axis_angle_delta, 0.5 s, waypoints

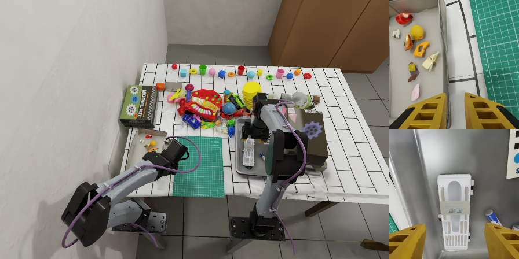R 361 -223 80, 4 0 -100, -11 -99 -1, 56. L 229 152 81, 53 15 -84, -12 -96 -25, 14. Camera -177 14 946, 55 2 -83, 6 -100 1

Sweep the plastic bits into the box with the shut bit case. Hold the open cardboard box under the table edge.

right position: -0.9 0.1 2.1; rotation: 0.53 -0.85 0.01 0.8; gripper: 5.5
left position: -0.5 0.9 1.1; rotation: 0.52 -0.15 0.84 3.0; gripper: 1.6
